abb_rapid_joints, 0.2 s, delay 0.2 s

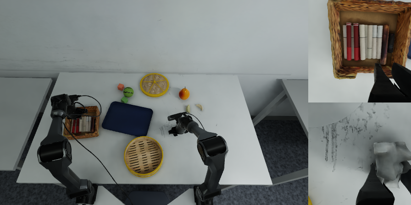R joints 16 109 -60 0 36 1, 342 -192 15, 15 5 -99, 31 -95 0, 42. L joints 16 102 -84 -2 69 6, 365 390 152, 14 1 -99, 16 -99 1, 23. Camera -103 -31 1045, 54 -1 -84, 1 -100 2
T_ROB_R: MoveAbsJ [16.4,108.6,-60.1,-0.5,36.4,0.6], vmax, fine, tool0;
T_ROB_R: g_MoveTo 42.4;
T_ROB_L: MoveAbsJ [15.6,101.5,-84.3,-1.6,68.7,6.4], vmax, fine, tool0;
T_ROB_L: g_MoveTo 23.3;

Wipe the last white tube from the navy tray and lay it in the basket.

T_ROB_R: MoveAbsJ [16.4,108.7,-60.1,-0.5,36.3,0.6], vmax, fine, tool0;
T_ROB_R: g_MoveTo 84.9;
T_ROB_L: MoveAbsJ [15.6,101.6,-84.4,-1.5,68.8,6.4], vmax, fine, tool0;
T_ROB_L: g_MoveTo 78.9;
